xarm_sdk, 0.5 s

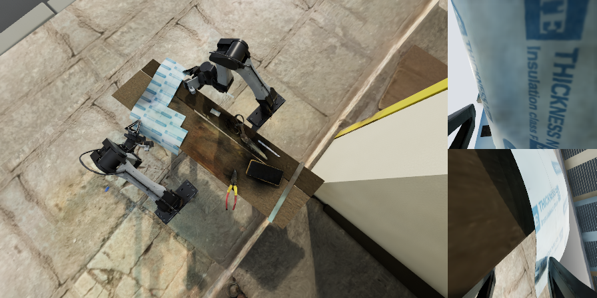R 431 -169 0, 84 36 -40, 50 -26 82, 51. L 405 180 -9, 31 -95 -6, -1 7 -100, 97. Camera -110 132 1077, 12 -14 -98, -72 -69 1
right.set_servo_cartesian([430.6, -168.6, 0.0, 115.9, -23.6, 102.4])
right.set_gripper_position(440)
left.set_servo_cartesian([404.7, 179.6, -8.9, -93.7, 0.8, -161.7])
left.set_gripper_position(841)

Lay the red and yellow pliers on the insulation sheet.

right.set_servo_cartesian([387.7, -199.3, 41.1, 114.8, -22.6, 99.4])
right.set_gripper_position(450)
left.set_servo_cartesian([406.0, 217.9, -15.2, -93.7, 0.4, -158.5])
left.set_gripper_position(850)
